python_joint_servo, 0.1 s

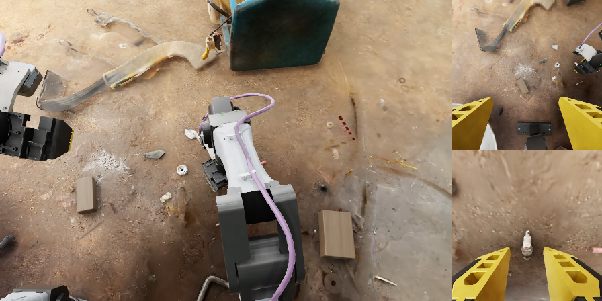R joints 24 126 96 -60 0 -21, 376 -39 23, -2 -1 -100, 71 -70 -1, 45. L joints 14 76 96 -84 5 11, 267 261 304, 45 2 -89, 4 -100 0, 93. Camera 101 -106 744, 43 12 -89, 26 -97 0
right.servo_j([0.421, 2.204, 1.671, -1.054, -0.002, -0.363])
right.gripper.move(0.045)
left.servo_j([0.241, 1.333, 1.674, -1.458, 0.092, 0.185])
left.gripper.move(0.093)

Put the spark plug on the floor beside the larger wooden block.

right.servo_j([0.421, 2.204, 1.640, -1.024, -0.003, -0.364])
right.gripper.move(0.044)
